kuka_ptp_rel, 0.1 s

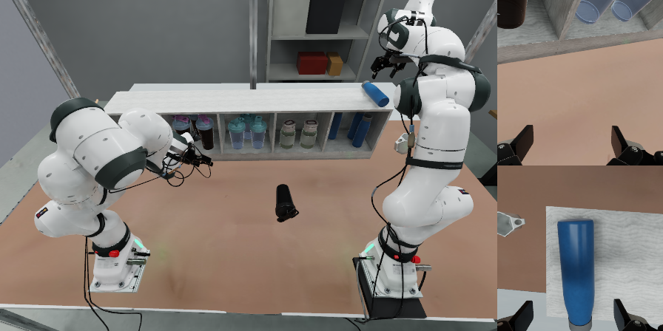R joints 10 23 -26 -69 13 100 159, 704 -623 447, 17 3 -99, -13 99 0, 89. L joints -128 33 88 -152 -114 142 71, 406 239 131, 34 -50 -79, -35 -85 39, 88. Camera -441 -3 967, 71 2 -70, 2 -100 -1

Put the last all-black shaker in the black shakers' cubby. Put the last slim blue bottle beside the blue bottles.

L: PTP_REL {A1 -0.17, A2 0.00, A3 -1.29, A4 1.13, A5 2.10, A6 0.60, A7 -3.79}
L: GRIP(88.6)
